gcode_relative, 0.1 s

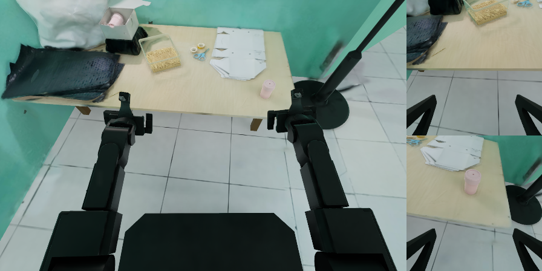R 607 -264 136, 85 -7 -52, 2 -99 17, 99. L 601 270 123, 84 9 -54, 1 -99 -15, 99. Base. Camera 218 27 645, 50 0 -87, 0 -100 0

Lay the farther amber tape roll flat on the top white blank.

M100 (base) 4.9 -0.7 0.2
